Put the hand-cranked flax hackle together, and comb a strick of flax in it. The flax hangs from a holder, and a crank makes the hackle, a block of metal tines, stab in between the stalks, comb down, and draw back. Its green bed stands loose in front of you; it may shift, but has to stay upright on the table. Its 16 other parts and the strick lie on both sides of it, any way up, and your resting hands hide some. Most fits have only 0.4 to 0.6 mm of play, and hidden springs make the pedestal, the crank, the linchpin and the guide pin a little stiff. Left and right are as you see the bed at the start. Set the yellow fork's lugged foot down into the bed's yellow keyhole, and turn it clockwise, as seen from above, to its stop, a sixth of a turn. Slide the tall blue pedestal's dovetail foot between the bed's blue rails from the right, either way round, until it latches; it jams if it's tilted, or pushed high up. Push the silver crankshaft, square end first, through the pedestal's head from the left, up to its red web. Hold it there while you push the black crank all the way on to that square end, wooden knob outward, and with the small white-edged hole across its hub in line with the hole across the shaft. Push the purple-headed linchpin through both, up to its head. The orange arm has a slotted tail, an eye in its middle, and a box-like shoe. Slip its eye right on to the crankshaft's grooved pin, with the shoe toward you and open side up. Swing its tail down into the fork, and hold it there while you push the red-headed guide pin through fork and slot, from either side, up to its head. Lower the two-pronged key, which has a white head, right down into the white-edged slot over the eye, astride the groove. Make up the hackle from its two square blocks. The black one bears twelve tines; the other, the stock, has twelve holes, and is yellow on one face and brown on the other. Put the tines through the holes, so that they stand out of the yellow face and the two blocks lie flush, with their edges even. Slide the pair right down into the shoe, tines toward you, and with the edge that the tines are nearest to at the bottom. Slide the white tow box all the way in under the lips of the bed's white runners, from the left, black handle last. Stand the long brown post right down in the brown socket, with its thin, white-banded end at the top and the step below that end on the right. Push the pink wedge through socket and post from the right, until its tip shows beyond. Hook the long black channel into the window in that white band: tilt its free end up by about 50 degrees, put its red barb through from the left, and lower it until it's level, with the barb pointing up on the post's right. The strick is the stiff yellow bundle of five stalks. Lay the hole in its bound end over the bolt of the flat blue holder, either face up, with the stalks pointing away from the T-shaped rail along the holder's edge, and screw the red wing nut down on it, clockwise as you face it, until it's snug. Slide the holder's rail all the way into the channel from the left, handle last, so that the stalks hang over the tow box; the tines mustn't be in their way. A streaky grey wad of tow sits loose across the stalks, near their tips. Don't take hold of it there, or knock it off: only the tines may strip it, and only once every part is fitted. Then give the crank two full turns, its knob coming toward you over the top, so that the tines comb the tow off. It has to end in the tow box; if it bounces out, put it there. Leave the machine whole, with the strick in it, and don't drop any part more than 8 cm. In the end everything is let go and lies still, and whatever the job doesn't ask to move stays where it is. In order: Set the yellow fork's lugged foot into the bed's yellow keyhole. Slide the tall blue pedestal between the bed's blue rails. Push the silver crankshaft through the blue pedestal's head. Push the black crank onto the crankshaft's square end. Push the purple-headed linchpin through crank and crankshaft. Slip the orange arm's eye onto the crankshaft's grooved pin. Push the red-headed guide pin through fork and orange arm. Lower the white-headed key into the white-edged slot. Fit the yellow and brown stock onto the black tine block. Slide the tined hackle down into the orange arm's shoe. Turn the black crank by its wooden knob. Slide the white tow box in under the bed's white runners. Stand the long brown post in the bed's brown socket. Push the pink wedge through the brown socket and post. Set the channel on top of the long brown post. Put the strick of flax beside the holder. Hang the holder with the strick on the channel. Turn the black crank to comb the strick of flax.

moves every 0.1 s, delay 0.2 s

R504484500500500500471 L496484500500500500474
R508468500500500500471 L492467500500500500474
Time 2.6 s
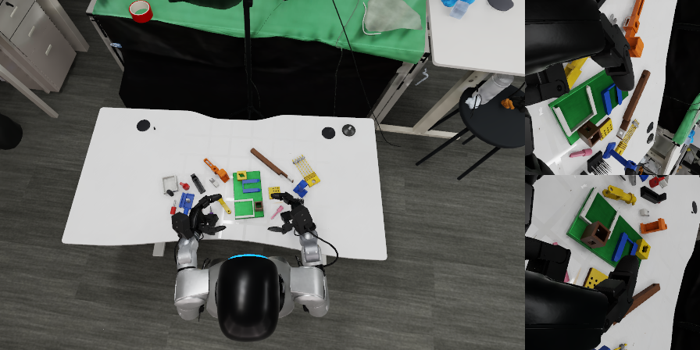C569 R507739311401515508510513599100e541730243 L463741312597491522520479404097e445729240

R520457498502497495460 L480456497502503506460
R530456496504494490469 L470455494504505511470
R541470493506491483480 L461469490506508519481
R546482492508489479491 L458480488508510522491
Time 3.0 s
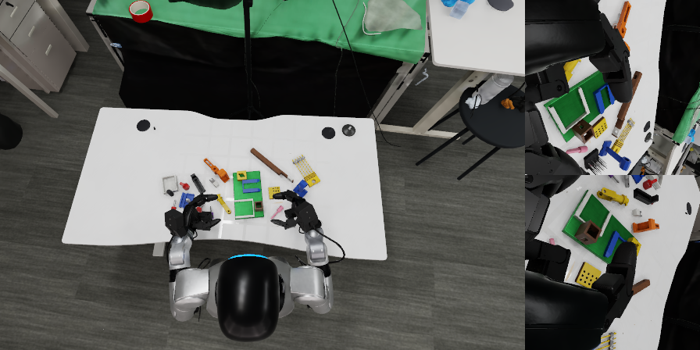C569 R513727311402522505507510599060e546728245 L457729311598499519518482403060e438726240

R550490492510488476500 L455488487509511525500
R552491493511488476500 L452491488510511527500
R551492494511489476500 L451492488510510528500
R549492495511490477500 L450492488510510529500
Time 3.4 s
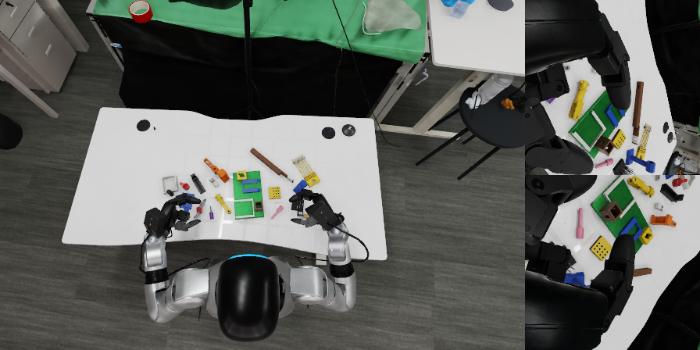C569 R528723307412547491491501600052e558720246 L443724306597526504506494400053e427719239

R542493496510492481500 L451491488510510528500
R537493496509493484500 L452491489510510527500
R524494499506497490500 L459491491509508523500
R515495501503500494500 L464492492508506520500
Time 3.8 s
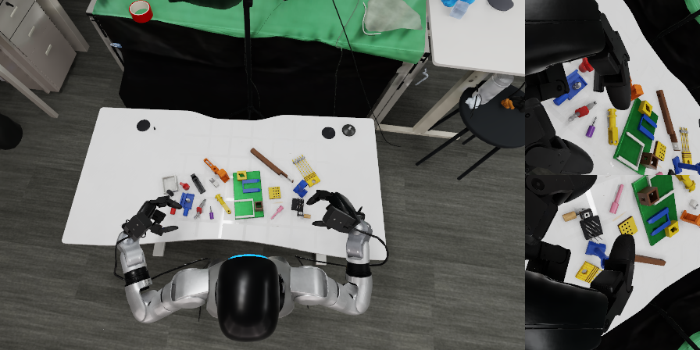C569 R541721305426566486476494597052e564715244 L428722301583556493490503401053e420712240

R508497501501502498500 L477493495506503512500
R507497502501502498500 L487494498504500506500
R507496502502502499500 L493494501503498502500
R507496502502502499500 L494494501502498501500
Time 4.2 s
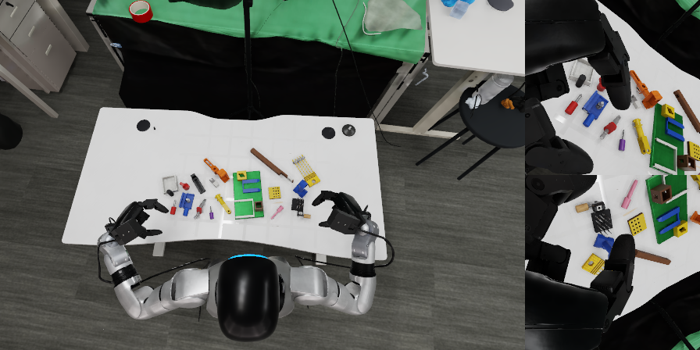C569 R543721305429569486474494596052e564714244 L421722299572569491482506402053e418709242

R505497502 L495494501
R502498501 L495494501
L496495501
L497497501
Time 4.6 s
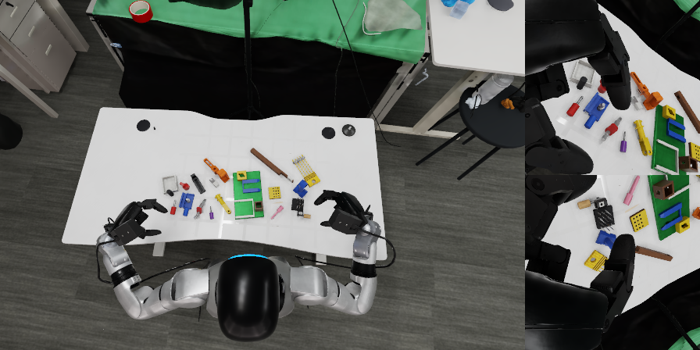C569 R545720305430570488476492597052e564713244 L420721299571570492483506402053e418709242

L498498501
L500499500
hold
hold
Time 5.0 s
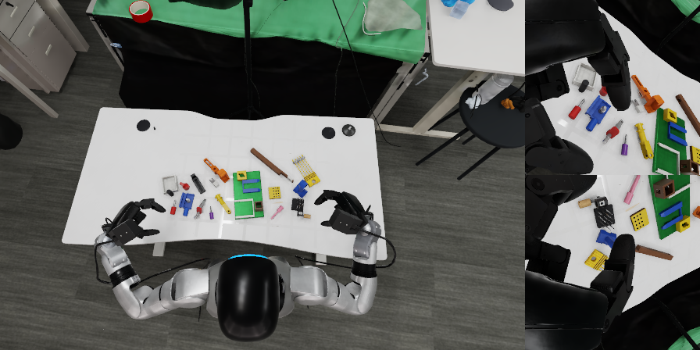C569 R545720305430570488476492597052e565713245 L419720299571570493484507401053e418709242

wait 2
R485494505499491500514
R471489510499483501514
R457486513498474502528
R452487513496471503527
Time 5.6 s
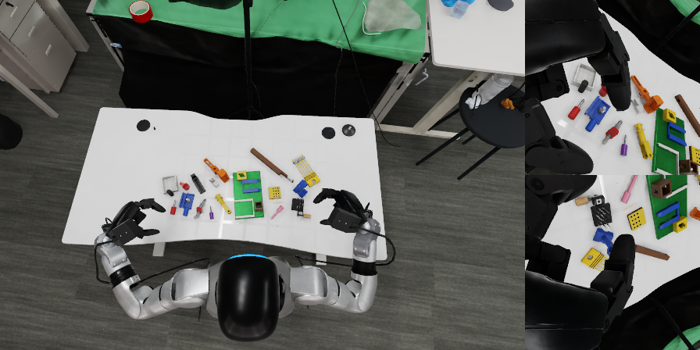C569 R541717308432571483467491594054e565712250 L420720299571570493484507402053e418709242

R453496513496470500534
R455507511495471497527
R461527510497473490520
R467541509499474485513
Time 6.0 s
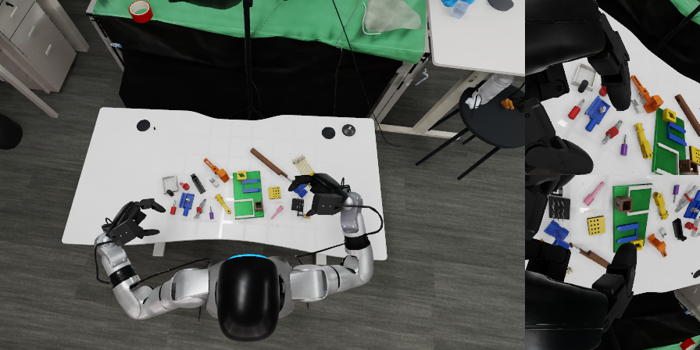C569 R523712313441570460436490576082e564711267 L420720299571570493484507402053e418709242

R471549508502474482509
R472550508504474481507
R473550508505474480506
R474550508505474480505
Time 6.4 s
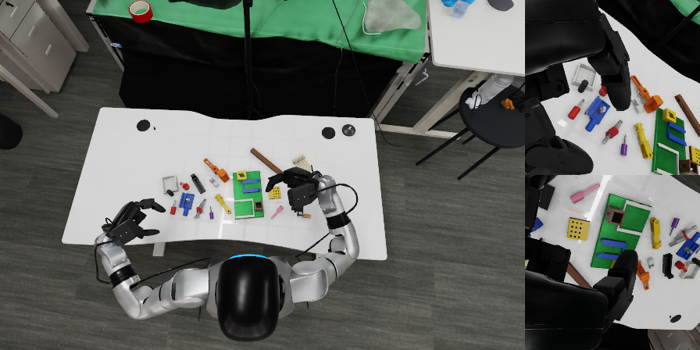C569 R512726317469580448415502553090e556712280 L420720299571570493484507402053e418709242

R475550508505475480505
R475550507505475481500
R485547499503482486500
R496544491502488490500
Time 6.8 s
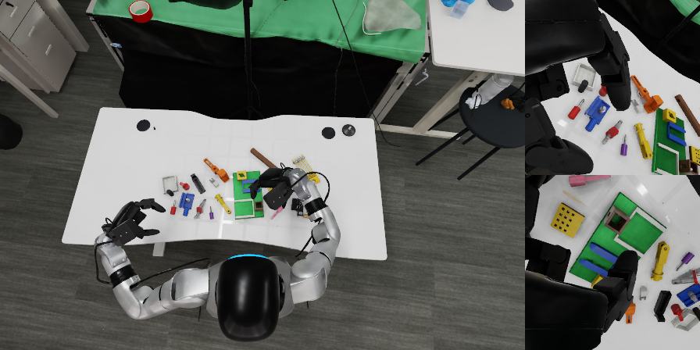C569 R501742320503586449405519526091e545713289 L420720299571570494484507402052e418709242

R503535487501494495500
R501527486501495498500
R499515491501497499500
R497505496
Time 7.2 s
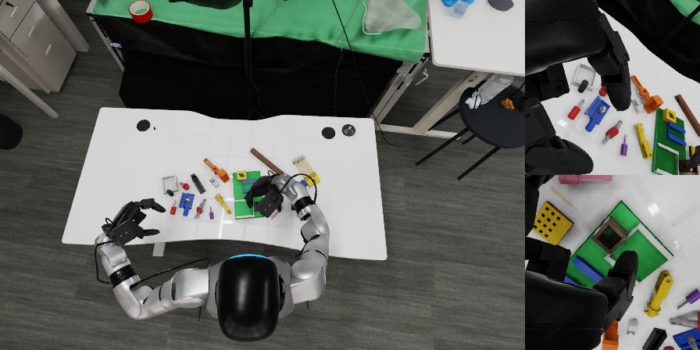C569 R501756316514586450405526518091e539714291 L420720299571570494484507402052e418709242

R496500499
R496499500
R497499500
R497499500
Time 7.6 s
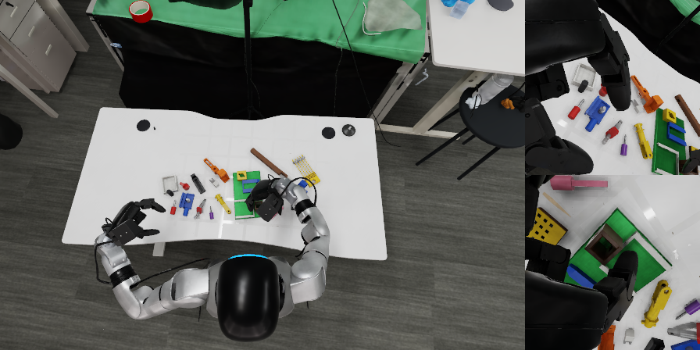C569 R501758315515586451405527518091e539715290 L420720299571570494484507402052e418709242

R497499500
R498499500
hold
hold
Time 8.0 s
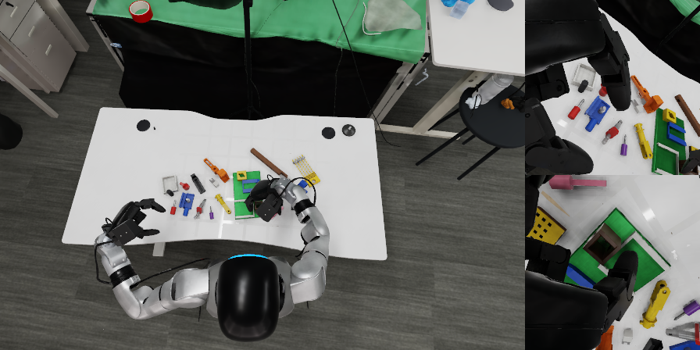C569 R501758315516586451405527517091e539715290 L420720299571570494484507402052e418709242

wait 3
R500506501
R500512501
R502517502
R504518501501500499500
R504512500
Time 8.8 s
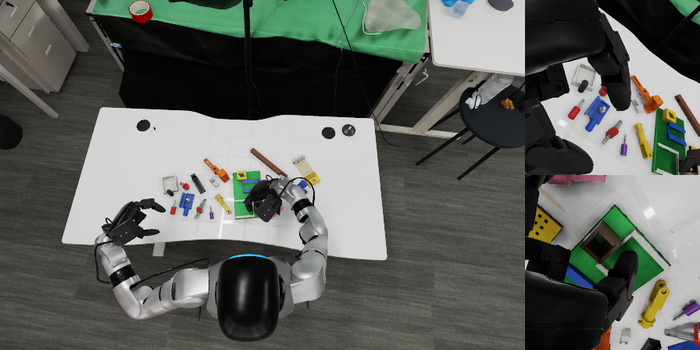C569 R500760316515586452405526516091e537715291 L420720299571570494484507402052e418709242

R503507499
R501503491
R500502483
R499500477
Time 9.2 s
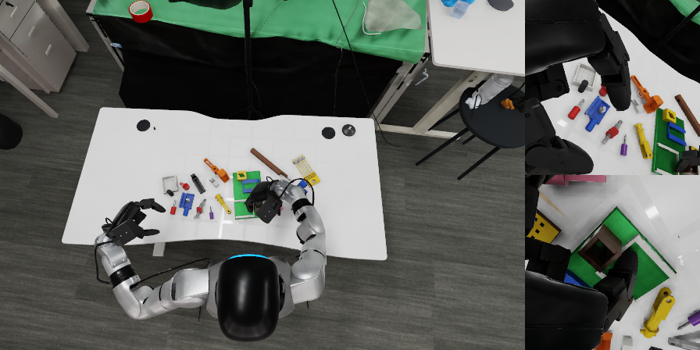C569 R501763315516587453405526516091e537716290 L420720299571570494484507402052e418709242

R498500475
R497500470497497500500
R496501467497496500500
R497502466497496500500
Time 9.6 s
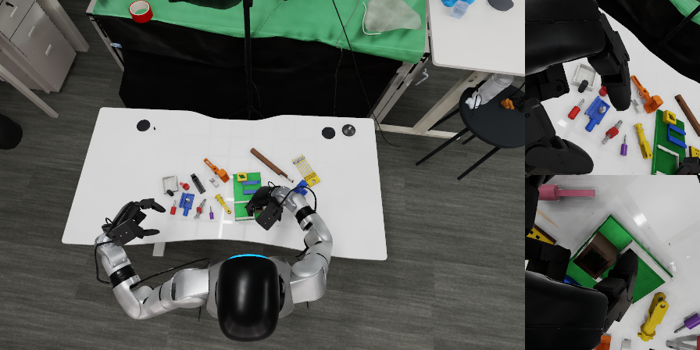C569 R501763310514588454406526520092e543719284 L420720299571570494484507402052e418709242

R497503465497496500500
R498503465496496499500
R498503465496496499500
R499504473496497499500
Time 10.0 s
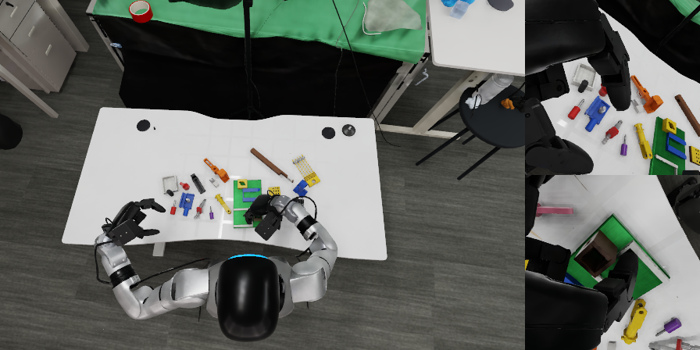C569 R500763302514588455405525520093e546722278 L420720299571570494484507402052e418709242

R500504481496497499500
R500503494496497499500
R499502503496497499500
R499490504496498499500
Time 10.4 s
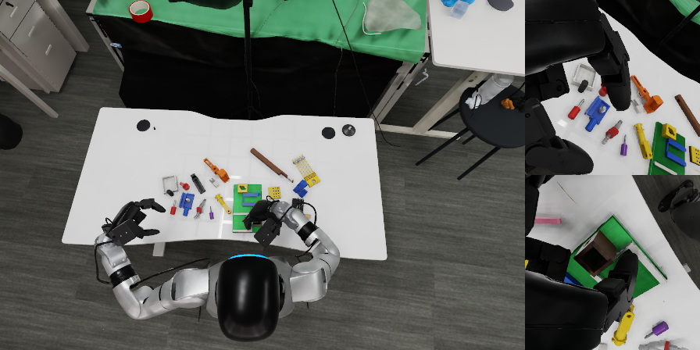C569 R500762299514588455405525519093e547723276 L420720299571570494484507402052e418709242

R501477504497500500500
R501470503
R500470504
R500481501
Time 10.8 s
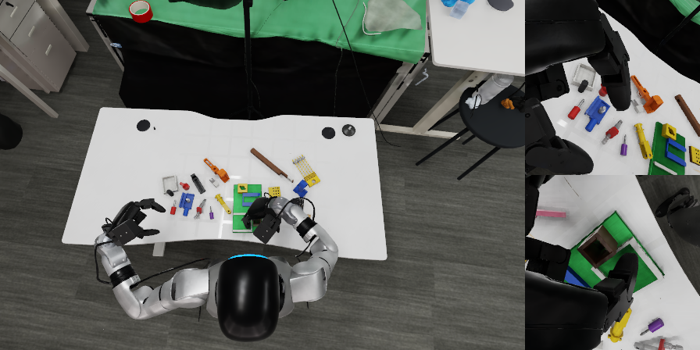C569 R499756300517587453405527515093e546722279 L420720299571570494484507402052e418709242

R500491500
R501498499
hold
hold
